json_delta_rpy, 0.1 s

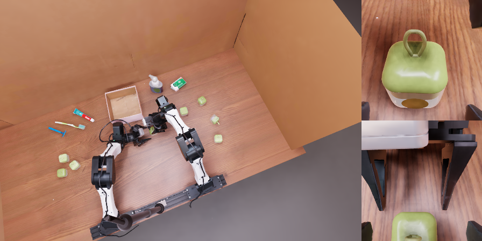R 416 -97 88, 3 64 -76, 100 -1 3, 69. L 410 -57 20, -2 -91 -41, -100 2 0, 70. Camera 3 -113 1429, 28 -11 -95, -37 -93 0

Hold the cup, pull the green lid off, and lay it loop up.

{"right": {"position": {"x": -0.5, "y": 0.2, "z": -2.8}, "grip": 0.74}, "left": {"position": {"x": 0.2, "y": -3.2, "z": -0.8}, "grip": 0.78}}
